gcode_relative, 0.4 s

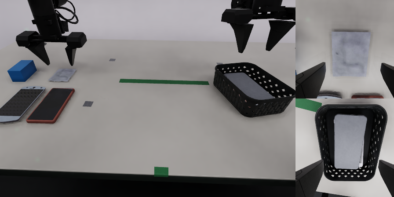R 355 -257 138, -14 -3 -99, 22 -97 0, 79. L 432 304 52, 5 1 -100, 0 -100 -1, 76. Camera -100 10 302, 81 1 -59, 2 -100 1

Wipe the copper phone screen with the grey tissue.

T1 G91 G1 X0.0 Y0.0 Z0.0 A0.0 B0.0 C0.0 S79.8
T2 G91 G1 X9.9 Y1.9 Z-7.3 A0.0 B1.4 C0.0 S76.0
